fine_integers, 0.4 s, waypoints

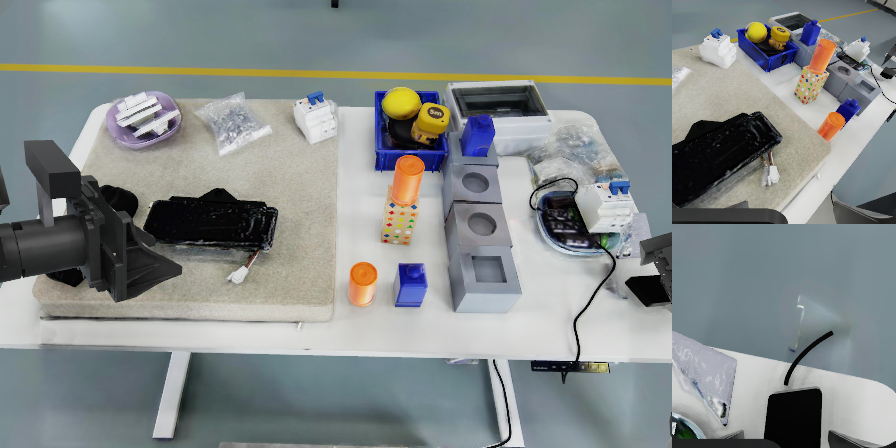R 434 -526 43, 25 -45 -86, -96 -22 -16, 74. L 350 234 218, 56 -68 -48, -66 -71 24, 74. Camera 89 -2 687, 57 2 -82, 5 -100 0
43368,-52636,4299,21889,-18258,7359,7373,34966,23427,21762,21963,-6885,11441,7372

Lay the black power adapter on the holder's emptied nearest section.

43532,-53246,1828,21925,-18236,7132,7400,34947,23420,21777,21964,-6884,11450,7400
